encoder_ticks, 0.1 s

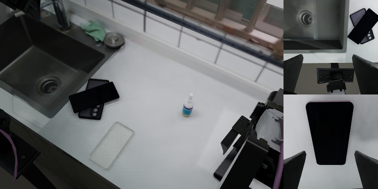R joints -1 105 71 -47 1 9, 329 -315 43, 16 -2 -99, -18 -98 -1, 86. L joints 11 85 111 -88 6 10, 270 352 315, 49 0 -87, 0 -100 0, 87. Camera -59 -235 769, 48 31 -82, 55 -84 0
2033,3237,2856,1512,2055,2146,86,2175,3013,3316,1046,2112,2159,87

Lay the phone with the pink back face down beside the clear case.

2033,3265,2855,1519,2056,2145,87,2175,3013,3316,1046,2112,2159,87
